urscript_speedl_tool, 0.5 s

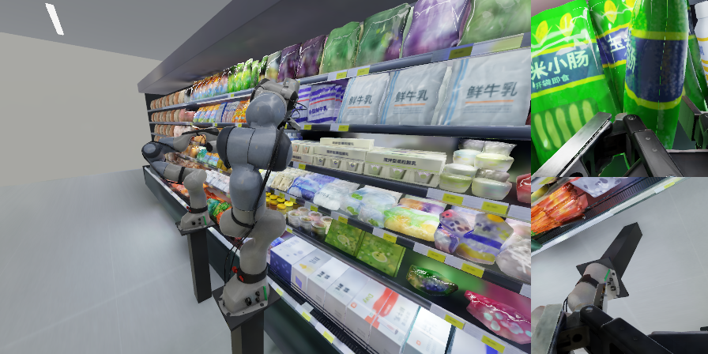R 24 141 1042, -29 93 23, 18 29 -94, 88. L -132 170 1562, 75 -1 66, 64 27 -72, 38. Camera 993, 0 27 96, 100 0 0

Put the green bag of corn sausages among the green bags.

speedl(in_tool([0.000, 0.000, 0.000, 0.00, 0.00, 0.00]), a=5) # right
rq_move(0) # right
speedl(in_tool([-0.001, 0.000, 0.001, -0.01, 0.01, -0.01]), a=5) # left
rq_move(254) # left
